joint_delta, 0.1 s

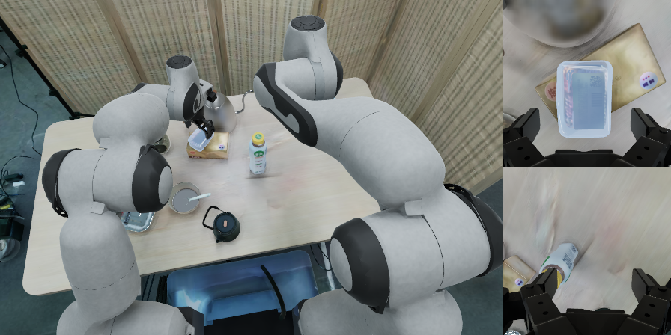R joints 8 -4 1 -119 0 115 18, 523 -166 335, 0 0 -100, -81 -59 0, 70. L joints -8 30 -2 -103 1 132 -18, 645 141 135, -1 -1 -100, -60 -80 1, 85. Camera -41 -26 1096, 48 -2 -88, -6 -100 -1

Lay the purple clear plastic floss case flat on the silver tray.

R500500500500500500500501 L499520502498503524498500
